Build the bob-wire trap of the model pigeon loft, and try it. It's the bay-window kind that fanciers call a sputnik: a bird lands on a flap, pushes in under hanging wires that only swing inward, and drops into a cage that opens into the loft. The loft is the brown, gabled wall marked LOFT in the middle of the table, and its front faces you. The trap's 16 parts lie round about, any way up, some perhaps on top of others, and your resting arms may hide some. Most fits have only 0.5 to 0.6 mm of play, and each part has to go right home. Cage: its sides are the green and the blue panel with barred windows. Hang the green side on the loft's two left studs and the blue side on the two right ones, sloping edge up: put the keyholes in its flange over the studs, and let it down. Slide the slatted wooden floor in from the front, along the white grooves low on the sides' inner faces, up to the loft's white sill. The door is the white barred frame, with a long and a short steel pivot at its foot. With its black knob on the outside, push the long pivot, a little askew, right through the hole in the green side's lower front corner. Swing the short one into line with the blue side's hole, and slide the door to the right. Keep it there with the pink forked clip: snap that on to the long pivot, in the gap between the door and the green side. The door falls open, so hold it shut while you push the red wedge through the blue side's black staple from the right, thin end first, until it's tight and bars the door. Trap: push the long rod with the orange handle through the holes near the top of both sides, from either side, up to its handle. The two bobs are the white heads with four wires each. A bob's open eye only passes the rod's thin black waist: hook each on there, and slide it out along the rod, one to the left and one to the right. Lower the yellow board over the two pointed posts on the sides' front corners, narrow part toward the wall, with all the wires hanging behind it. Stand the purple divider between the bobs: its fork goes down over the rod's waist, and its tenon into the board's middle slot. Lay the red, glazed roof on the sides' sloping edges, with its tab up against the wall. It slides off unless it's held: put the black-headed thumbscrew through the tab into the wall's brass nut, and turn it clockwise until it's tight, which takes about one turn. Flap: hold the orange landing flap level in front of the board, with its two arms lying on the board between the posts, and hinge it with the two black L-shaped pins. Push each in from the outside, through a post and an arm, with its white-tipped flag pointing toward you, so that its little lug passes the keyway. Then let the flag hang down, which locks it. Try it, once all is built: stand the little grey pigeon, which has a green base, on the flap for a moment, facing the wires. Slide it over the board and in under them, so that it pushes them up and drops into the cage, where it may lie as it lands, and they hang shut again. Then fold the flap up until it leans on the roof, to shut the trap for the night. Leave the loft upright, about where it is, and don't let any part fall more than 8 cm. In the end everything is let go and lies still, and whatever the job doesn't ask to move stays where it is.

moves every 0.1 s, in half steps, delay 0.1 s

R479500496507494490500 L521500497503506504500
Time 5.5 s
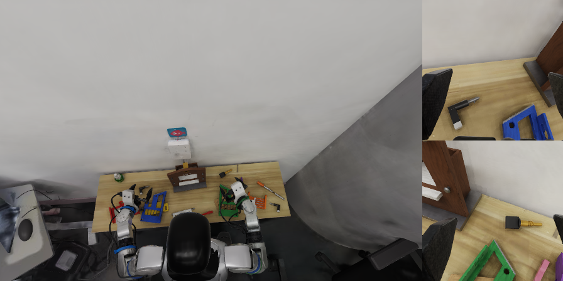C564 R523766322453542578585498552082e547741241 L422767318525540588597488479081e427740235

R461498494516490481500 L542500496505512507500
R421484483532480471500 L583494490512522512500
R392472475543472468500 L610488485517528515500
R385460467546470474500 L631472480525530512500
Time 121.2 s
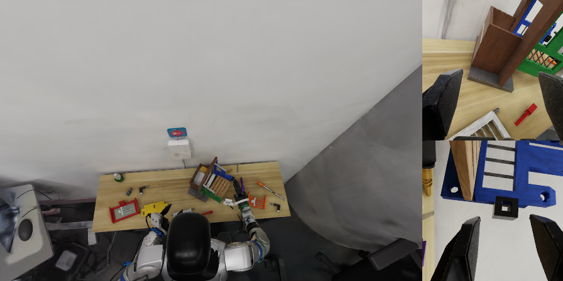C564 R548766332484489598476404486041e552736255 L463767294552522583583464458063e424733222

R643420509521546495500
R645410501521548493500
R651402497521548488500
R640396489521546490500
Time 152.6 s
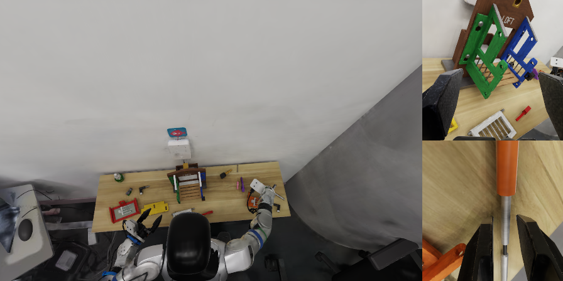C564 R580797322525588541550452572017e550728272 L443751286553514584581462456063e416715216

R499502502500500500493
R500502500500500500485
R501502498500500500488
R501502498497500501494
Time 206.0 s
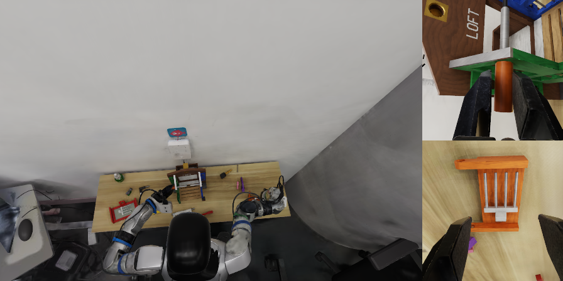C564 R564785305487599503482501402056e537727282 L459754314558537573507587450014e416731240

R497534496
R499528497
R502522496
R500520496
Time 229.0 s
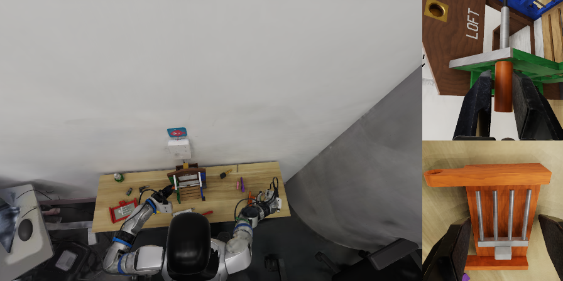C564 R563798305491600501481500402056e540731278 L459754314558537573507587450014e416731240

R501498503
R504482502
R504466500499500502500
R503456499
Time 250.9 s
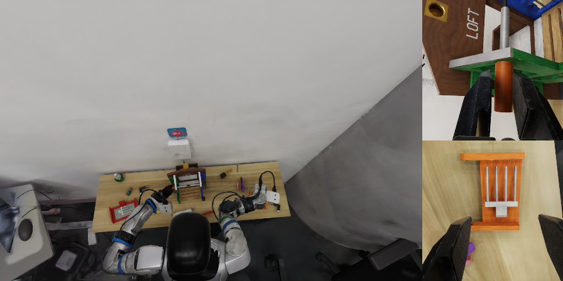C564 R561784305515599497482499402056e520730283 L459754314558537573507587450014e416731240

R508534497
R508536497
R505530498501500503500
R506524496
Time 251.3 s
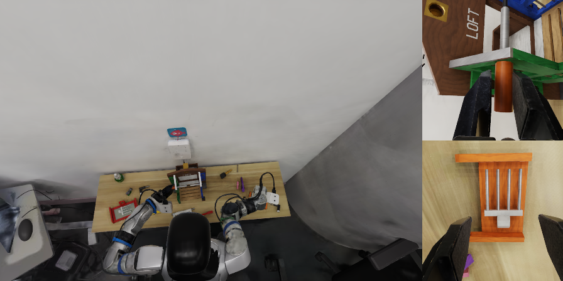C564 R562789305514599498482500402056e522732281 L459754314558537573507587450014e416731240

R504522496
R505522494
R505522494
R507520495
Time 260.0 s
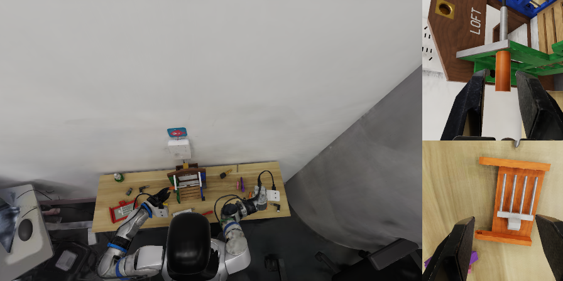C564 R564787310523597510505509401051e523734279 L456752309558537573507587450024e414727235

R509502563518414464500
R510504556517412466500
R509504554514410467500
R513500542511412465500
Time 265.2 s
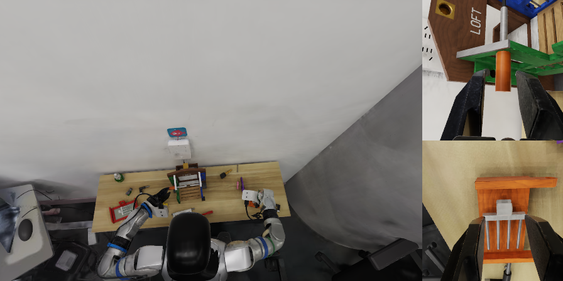C564 R561792305493600505518496598033e560725261 L456752310558537573507587450024e414727235

R494502499
hold
hold
hold
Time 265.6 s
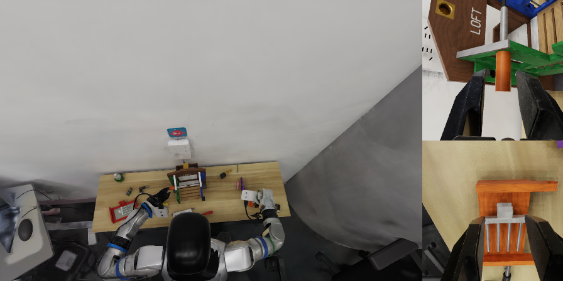C564 R561792305493600505517496598033e560725262 L456752310558537573507587450024e414727235

hold
R500500500498500504500
R500502500
R500506500497500505500
R497508501
R497512501
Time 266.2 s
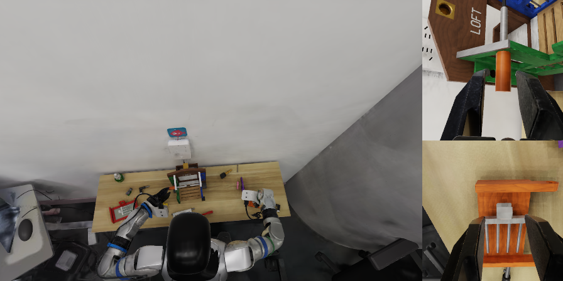C564 R561793305491600504517497599033e559725262 L456752310558537573507587450024e414727235

R497514501
R499514502
R502508501
hold
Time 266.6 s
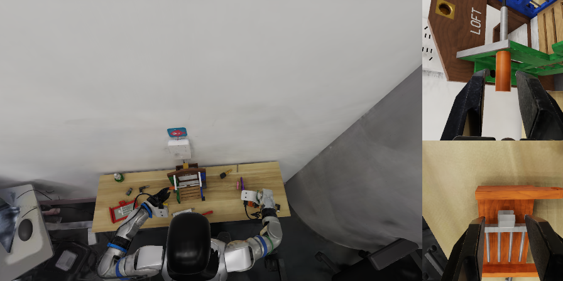C564 R560795305490599504517498598033e558726263 L456752310558537573507587450024e414727235

hold
hold
R502500501500500500468
R502500501500500500468
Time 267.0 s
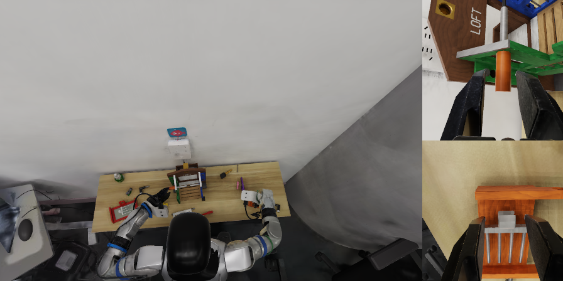C564 R560795305490599504517498598019e558726263 L456752310558537573507587450024e414727235

R502498501500500500482
R500500500500500500487
R499500502502500501488
R499500502500500500488
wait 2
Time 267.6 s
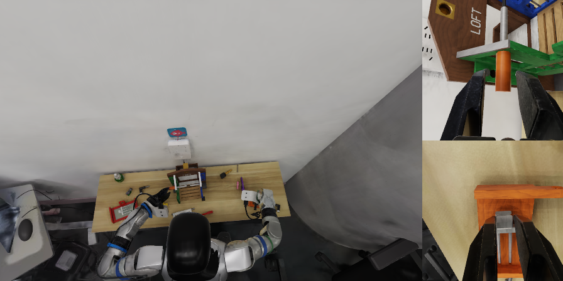C564 R560795306490599504517498598014e558726264 L456752310558537573507587450024e414727235

hold
hold
R501478498 L512490486497504487520
R499456497 L526478470494506477520
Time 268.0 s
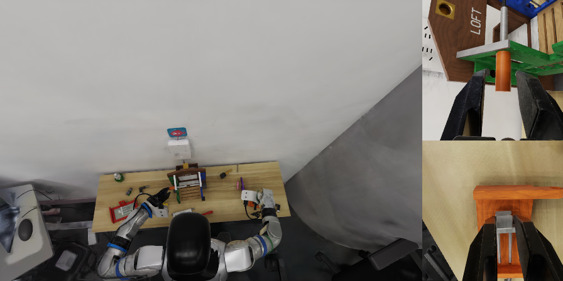C564 R561794306491599504517497599014e559725263 L456752309558537572508586450032e414727234

R479446501505500512490 L543470441485506454512
R462446505509502522490 L553466419477504439500
R418444504513502546490 L556476423469496429500
R389436503516504566490 L557482439466488425500
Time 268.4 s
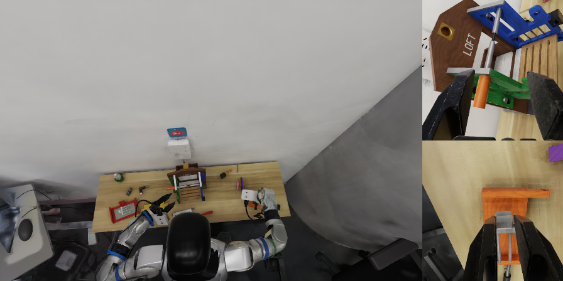C564 R555786305480598507517496599014e562723258 L463748297568527568532573439043e416727227

R369428495517508582490 L555488461469488429500
R363422488516510589490 L552486472472490435500
R365418489516516593490 L544486484481494448500
R372418488515520592490 L535490488484496461500
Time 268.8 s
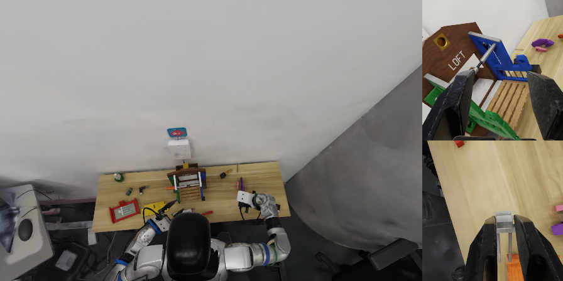C564 R530775300432572516526502597014e562726249 L471746293570510571561543434043e421730222

R386418490511526590490 L522494491491500478500
R394418492507528589490 L514498494495500488500
R406422496501530588490 L510500494496502494500
R415424500499532587490 L508500493498502495500
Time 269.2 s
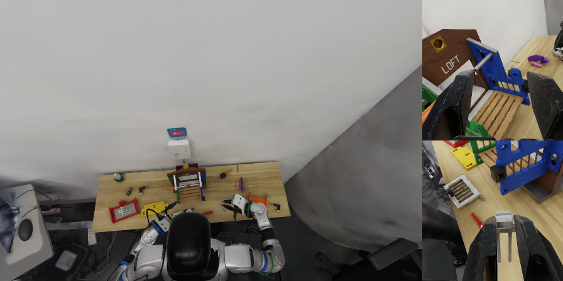C564 R513765298411534530537515592014e557732241 L472745293569507572564538434043e423731221

R422426504494534584490 L508500493
R429428507490536582490 L508500493
R430432510483534583490 L507500495
R433436514479532583490 L504500497
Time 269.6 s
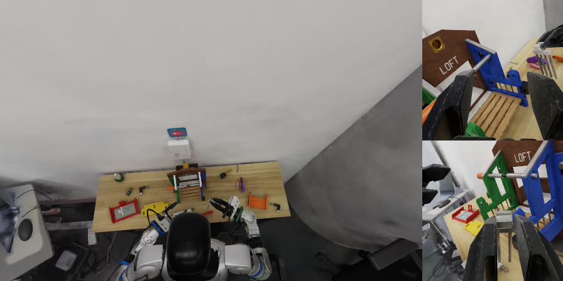C564 R498753301416487553543544579014e544740234 L473745292570507571564536433043e423731221

R437444511476526575490
R440450508475522568490
R453464505479514552490
R461470503482508540490
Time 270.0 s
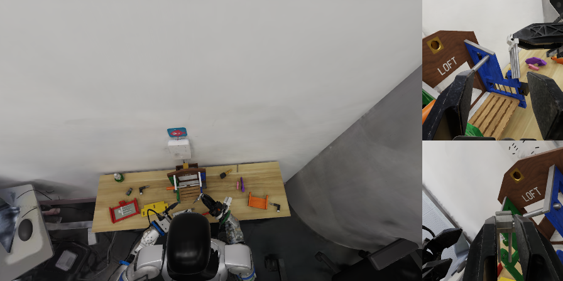C564 R490747304432468566534566567014e535744232 L473745292570506571565536433043e423731221

R475482496491502522490
R484488492496500513490
R489492490499498506490
R491492491499498506490
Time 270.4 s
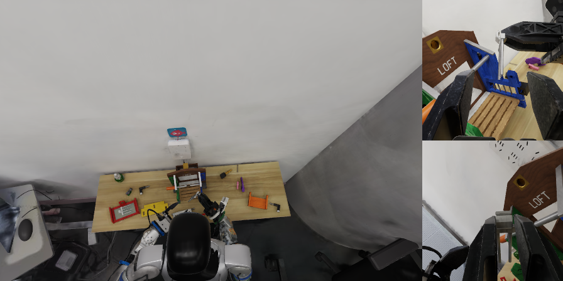C564 R488746304436466569531571563014e531744231 L473745292570506571565536433043e423731221

R493492492499498506490
R491492491499498506490
R494492495
R496494496
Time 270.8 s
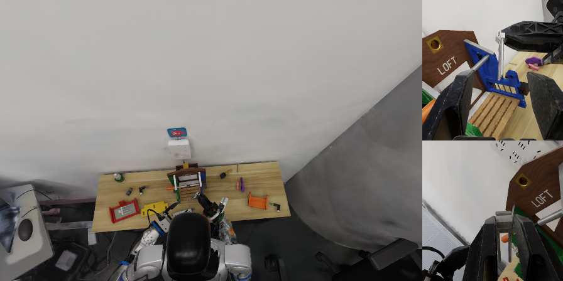C564 R487745303436465569529572563014e530744230 L473745292570506571565536433043e423731221

R498496499
hold
hold
hold
L511502510500500500470
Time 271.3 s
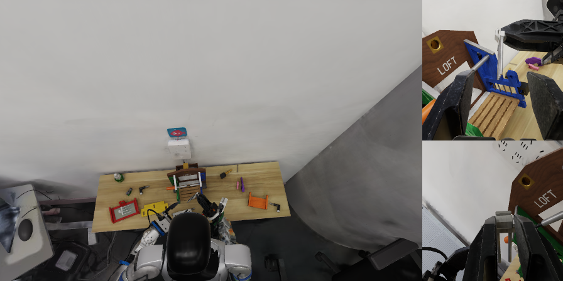C564 R487745303436465569529572563014e530744230 L473745292570506571565536433038e423732222

L523504521502500501470
L530508526501500503481
L529510523
L519510516
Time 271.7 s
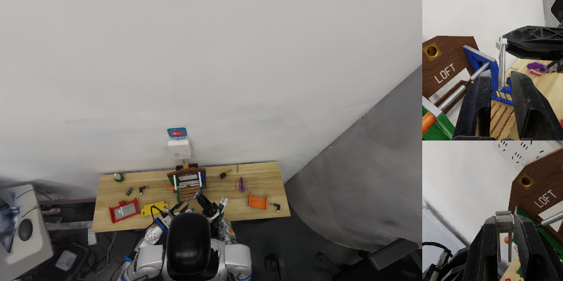C564 R487745303436465569529572563014e530744230 L477745296571504571565536433014e425735225

L516508512
L513508513
L513506513
L509506509
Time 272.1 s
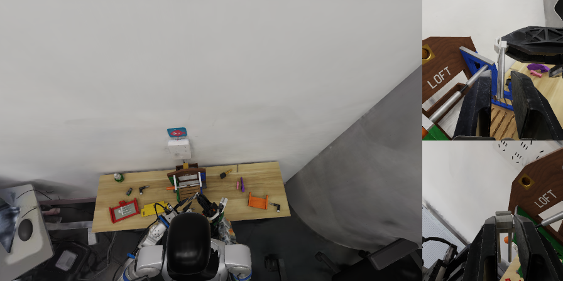C564 R487745303436465569529572563014e530744230 L480746298571505571565536433014e426737227

L509504509
L510504512
L512504512
L511504510
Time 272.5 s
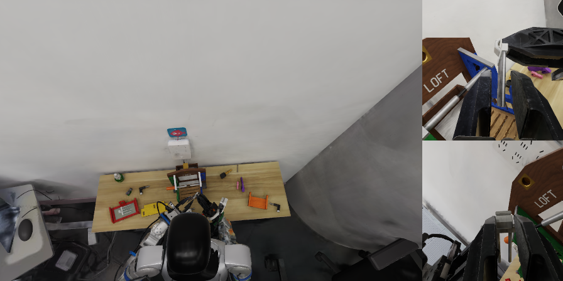C564 R487745303436465569529572563014e530744230 L482746300571505571565536433014e427739229

L506504505
L503502504
L501500503501498503485
L501500503501498503485
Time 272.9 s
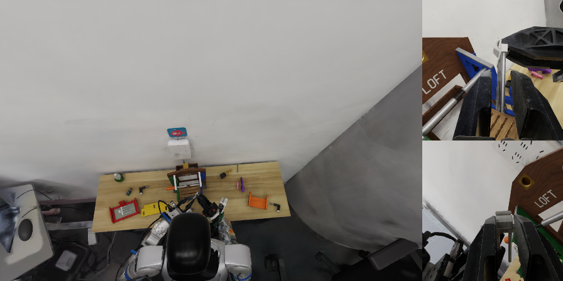C564 R487745303436465569529572563014e530744230 L482746301570506571565535433004e428740229

L502500501501500503495
hold
hold
hold
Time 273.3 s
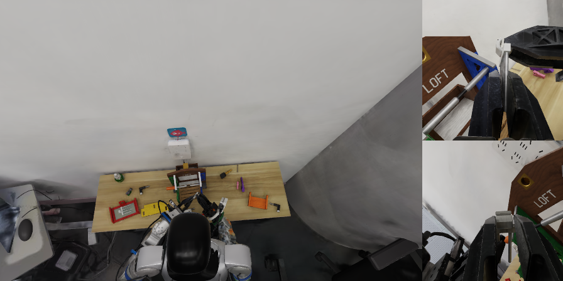C564 R487745303436465569529572563014e530744230 L482746301570506572565536433003e428740230

hold
hold
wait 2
R498500499500500500514
R498500499500500500512
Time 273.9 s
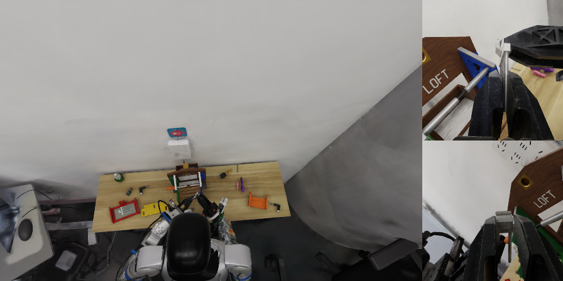C564 R487744303437465569529572563020e530744230 L483747301570507571565536433003e428740230

R498500499500500500509
hold
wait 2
R509506491
R516510486
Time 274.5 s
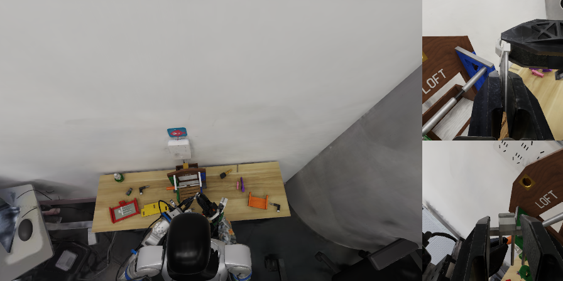C564 R487745303436465569528572563024e530744229 L483747301570507571564536433003e428740230

R518510482
R517508488
R518508491
R518508491
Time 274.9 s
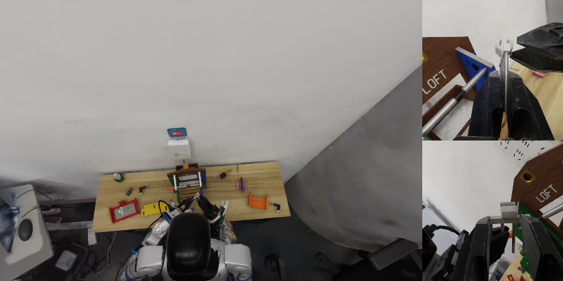C564 R488746300436464568527572564024e531743228 L483747301570507571565536433003e428740230

R519510489
R521510490
R517508493
R513506497
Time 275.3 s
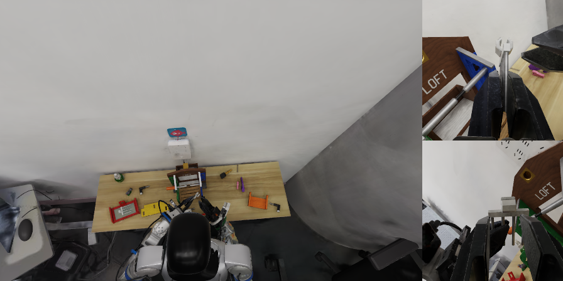C564 R490746298436464568527572564024e532743227 L483747301570507571565536433003e428740230

R511506501
R509506500
R509504500
R506502501
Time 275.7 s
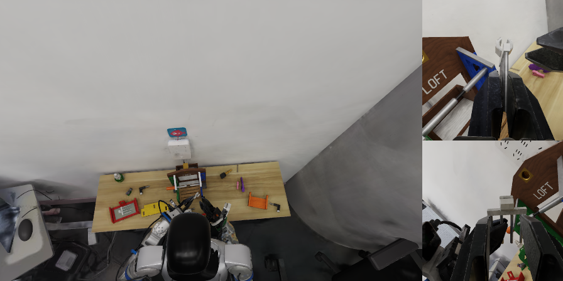C564 R491747298436464568528572564024e532743226 L483747301570507571565536433003e428740230

R504502500
hold
hold
hold
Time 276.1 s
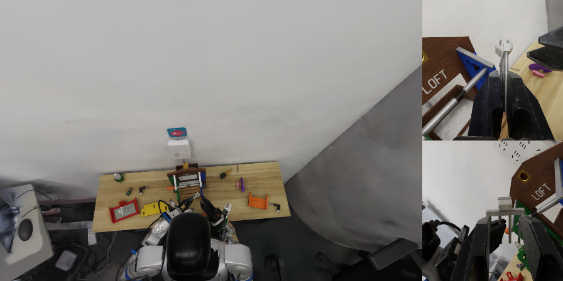C564 R491747298436464569528572563024e532743226 L483747301570507571565536433003e428740229

hold
L499500502492498489497
L497500505483494480497
L496504509466488461497
L495510511453486450497
L496510509445486439497
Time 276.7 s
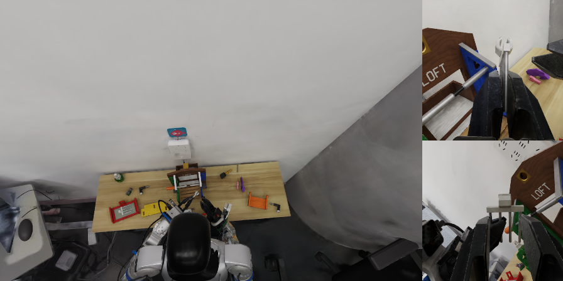C564 R491747298436464569528572563024e532743226 L482747302567505574573514433003e431741228

L496514507443488436497
L498512504444490432497
L499510502446492429498
L498512499446494429497
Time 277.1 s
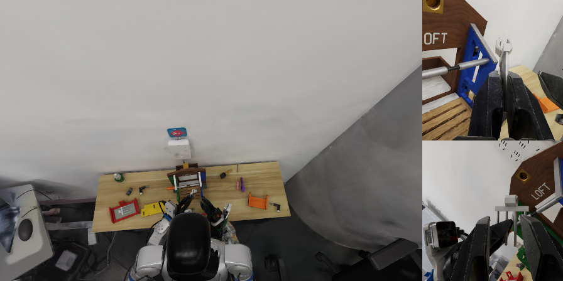C564 R491747298436464569528572563024e532743226 L481748304562504579574464443003e435742226

L498512499447494427498
L496512498448494425497
L496510498449496423497
L494512499449498423497
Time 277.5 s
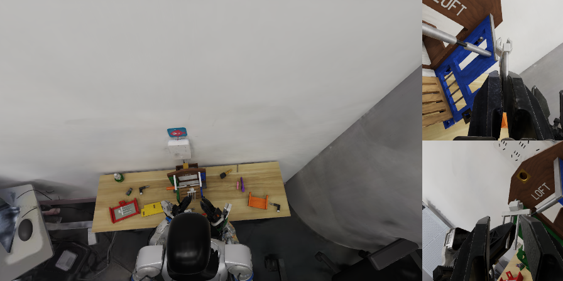C564 R491747298436464569528572563024e532743226 L479751304558502581551422465003e438743224

L493514501451500424498
L494516504453502432497
L494518504454506439497
L496516503464508455498
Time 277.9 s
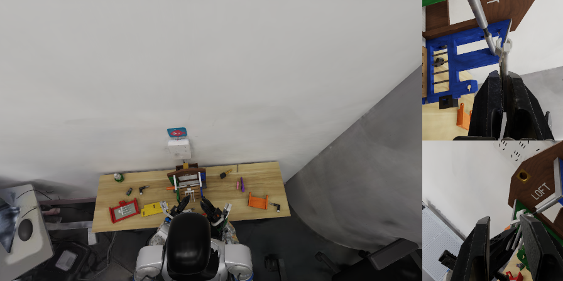C564 R491747298436464569528572563024e532743226 L477754305558501581516402490003e439743224

L499516502470510467498
L502508501483506480498
L503504499492504489498
L504500497498502495498
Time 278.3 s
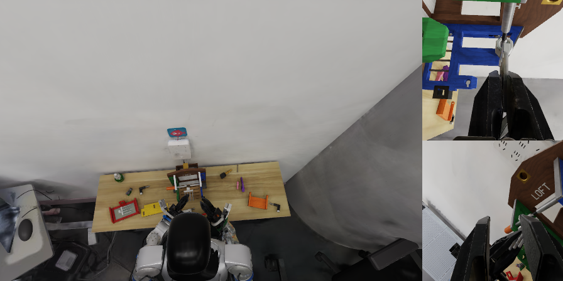C564 R491747298436464569528572563024e532743226 L476756306560503580503400502003e438743226

L505500498
L505498498
L505498498
L504498497
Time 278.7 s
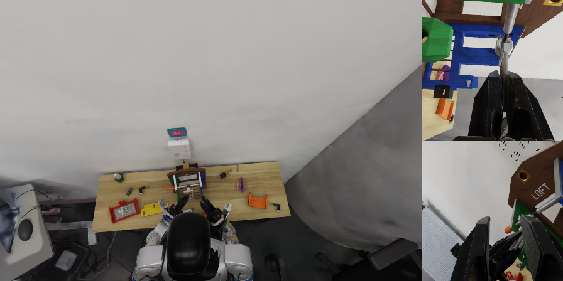C564 R491747298436464569528572563024e532743226 L476756305561503580502400502003e438743226

L503498499
hold
hold
hold
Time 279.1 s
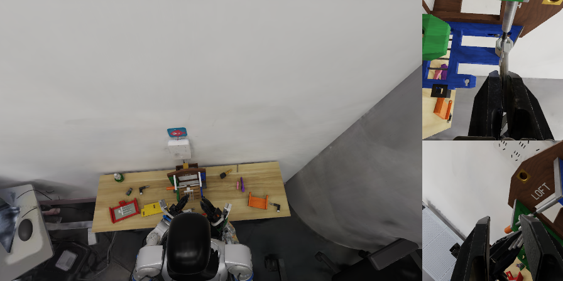C564 R491747298436464569528572563024e532743226 L476756306561502579501400502003e438744227

hold
L501500503
L501500507
L501500507
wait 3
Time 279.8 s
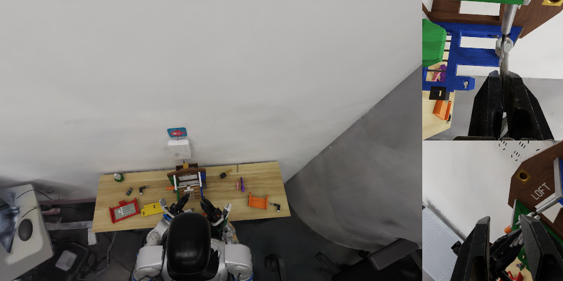C564 R491747298436464569528572563024e532743226 L477756306561502579501400502003e438744228

L499500502499500497498
L500500504
L499500506
L498500508
L496500507e514506503
